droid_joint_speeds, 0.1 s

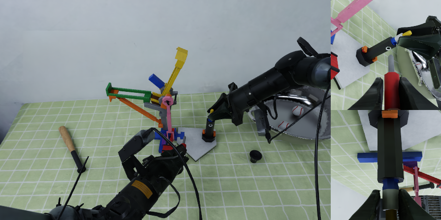R joints 6 117 -84 54 61 76, 417 -98 119, 11 72 -68, -99 14 0, 13. L joints -59 95 -27 -33 -52 -42, 282 9 144, 81 -52 -28, -11 -60 79, 13. Camera 13 14 547, 71 4 -70, 0 -100 -7

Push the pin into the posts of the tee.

[0.00, 0.00, 0.00, 0.00, 0.00, 0.00, 1.00, -0.12, 0.46, -0.42, -0.16, -0.17, -0.12, 1.00]
